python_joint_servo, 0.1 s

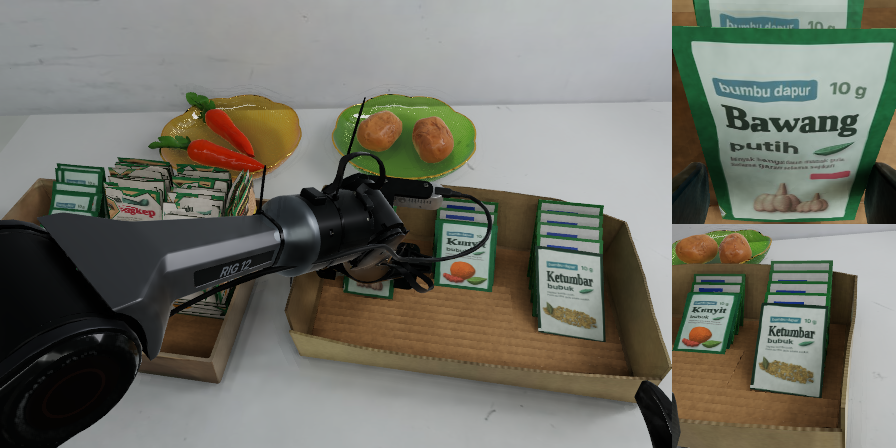R joints 4 -1 2 -1 18 7, 178 -280 140, 96 7 -27, 5 -100 -8, 100. L joints -43 121 -88 23 38 -49, 398 -13 43, 46 -9 -88, -20 -98 0, 65. Camera 6 22 530, 70 1 -72, -1 -100 -2
right.servo_j([0.067, -0.024, 0.034, -0.022, 0.314, 0.116])
right.gripper.move(0.100)
left.servo_j([-0.752, 2.115, -1.531, 0.403, 0.671, -0.847])
left.gripper.move(0.065)

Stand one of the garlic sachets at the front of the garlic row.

left.servo_j([-0.741, 2.112, -1.529, 0.393, 0.651, -0.847])
left.gripper.move(0.061)
